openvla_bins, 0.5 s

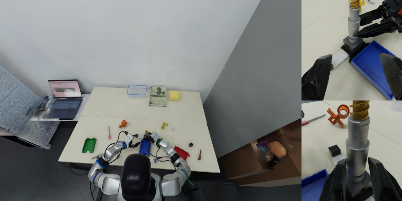R -26 274 995, -76 -30 58, 62 -62 48, 24. L -103 290 930, 69 -12 71, 62 61 -49, 59. Camera 1021, -2 -62 -79

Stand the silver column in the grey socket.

128 127 128 129 127 128 110 128 128 128 128 128 128 188
